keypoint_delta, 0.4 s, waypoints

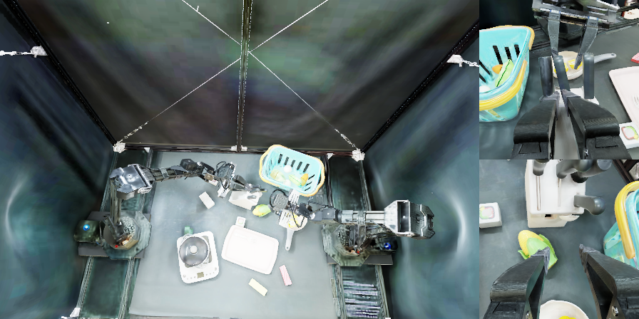R 164 1143 345, -62 64 46, 43 -22 88, 31. L 65 1113 394, 93 23 -30, -32 4 -95, 2. Camera 1258, 2 90 43, 100 -3 0

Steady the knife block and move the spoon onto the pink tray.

R499491511501496505498499496 L495521494494513497495514497
